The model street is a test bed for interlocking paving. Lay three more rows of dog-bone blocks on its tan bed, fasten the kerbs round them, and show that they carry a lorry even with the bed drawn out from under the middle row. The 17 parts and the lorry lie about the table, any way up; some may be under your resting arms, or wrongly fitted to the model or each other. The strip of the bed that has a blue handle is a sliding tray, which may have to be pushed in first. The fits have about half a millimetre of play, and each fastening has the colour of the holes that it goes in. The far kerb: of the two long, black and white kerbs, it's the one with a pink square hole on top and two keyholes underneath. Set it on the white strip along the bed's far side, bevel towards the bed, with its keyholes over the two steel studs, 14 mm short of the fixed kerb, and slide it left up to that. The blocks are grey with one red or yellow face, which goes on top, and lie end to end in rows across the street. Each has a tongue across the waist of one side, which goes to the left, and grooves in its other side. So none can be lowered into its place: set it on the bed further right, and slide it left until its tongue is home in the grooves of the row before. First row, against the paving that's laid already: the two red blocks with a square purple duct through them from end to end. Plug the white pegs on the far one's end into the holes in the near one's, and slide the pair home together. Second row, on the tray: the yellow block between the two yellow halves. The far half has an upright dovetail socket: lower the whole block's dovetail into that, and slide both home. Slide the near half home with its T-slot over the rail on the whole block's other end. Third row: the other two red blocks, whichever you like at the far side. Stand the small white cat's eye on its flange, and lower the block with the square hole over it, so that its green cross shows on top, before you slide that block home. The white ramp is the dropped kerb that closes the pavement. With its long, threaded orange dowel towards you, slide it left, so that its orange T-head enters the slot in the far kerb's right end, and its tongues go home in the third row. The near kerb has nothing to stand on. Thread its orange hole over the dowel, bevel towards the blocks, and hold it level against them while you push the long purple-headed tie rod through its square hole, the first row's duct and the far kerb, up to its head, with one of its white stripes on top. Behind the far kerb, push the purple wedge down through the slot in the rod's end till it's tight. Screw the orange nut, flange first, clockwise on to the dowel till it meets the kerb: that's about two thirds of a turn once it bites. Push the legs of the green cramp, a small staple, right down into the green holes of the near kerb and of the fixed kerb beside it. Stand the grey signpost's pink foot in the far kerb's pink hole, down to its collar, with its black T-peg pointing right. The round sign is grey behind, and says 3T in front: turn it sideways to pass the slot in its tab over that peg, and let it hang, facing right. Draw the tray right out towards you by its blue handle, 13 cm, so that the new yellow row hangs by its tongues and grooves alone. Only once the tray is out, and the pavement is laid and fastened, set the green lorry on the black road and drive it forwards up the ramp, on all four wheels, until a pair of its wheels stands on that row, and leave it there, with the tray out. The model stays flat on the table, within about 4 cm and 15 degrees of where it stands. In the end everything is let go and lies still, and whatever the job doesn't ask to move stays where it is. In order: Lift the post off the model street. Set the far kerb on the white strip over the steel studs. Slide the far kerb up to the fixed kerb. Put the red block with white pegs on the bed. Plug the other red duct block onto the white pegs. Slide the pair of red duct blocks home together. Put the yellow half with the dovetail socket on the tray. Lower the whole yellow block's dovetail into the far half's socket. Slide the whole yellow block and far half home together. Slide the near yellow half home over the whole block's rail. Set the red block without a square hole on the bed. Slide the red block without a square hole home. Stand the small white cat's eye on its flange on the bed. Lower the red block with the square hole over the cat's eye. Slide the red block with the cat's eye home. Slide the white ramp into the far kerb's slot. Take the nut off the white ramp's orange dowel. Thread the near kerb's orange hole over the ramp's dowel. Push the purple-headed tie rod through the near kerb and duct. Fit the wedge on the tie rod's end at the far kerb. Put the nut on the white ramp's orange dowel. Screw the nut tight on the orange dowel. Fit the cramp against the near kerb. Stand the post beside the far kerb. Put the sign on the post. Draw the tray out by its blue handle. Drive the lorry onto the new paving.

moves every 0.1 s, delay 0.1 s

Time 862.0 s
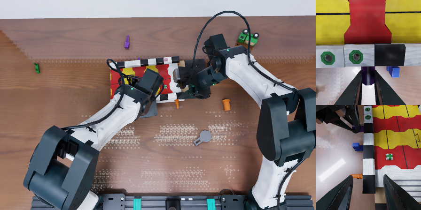C569 R515678328430571490490504599046 L483688317497596526600501509018

R506477503504501500500 L501500502
R506477503504501500500 L501500502
R506477503505501500500 L501500503
R506478503504501500500 L501500503
